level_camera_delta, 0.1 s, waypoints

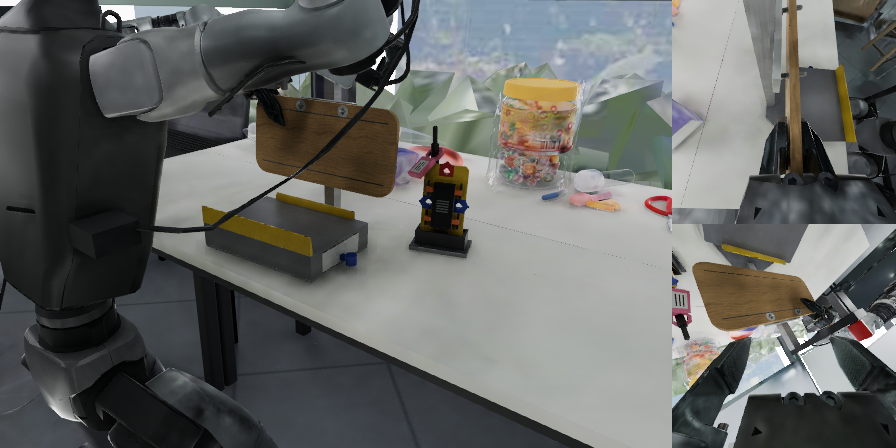R 6 83 744, -27 63 73, -89 -46 7, 85. L -86 184 888, 53 72 -46, -58 -10 -81, 7. Camera 359, 0 38 92, 100 0 0

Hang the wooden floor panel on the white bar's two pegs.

R501499500499501500501 L503502505505500498493
